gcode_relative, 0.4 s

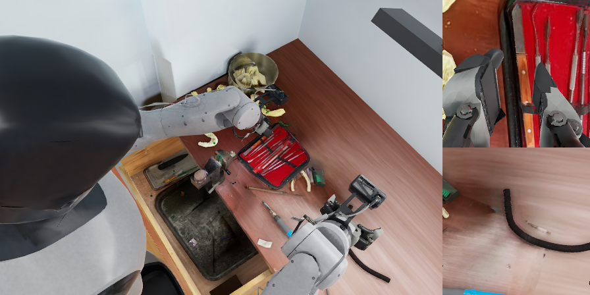R 558 -236 184, 79 14 -60, 17 -99 -1, 121. L 597 142 29, 51 1 -86, 11 -99 5, 22. Camera 139 -319 994, 27 43 -86, 85 -53 0

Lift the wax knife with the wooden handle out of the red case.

T2 G91 G1 X-0.3 Y-1.0 Z-6.4 A-0.2 B0.1 C-0.1 S15.6
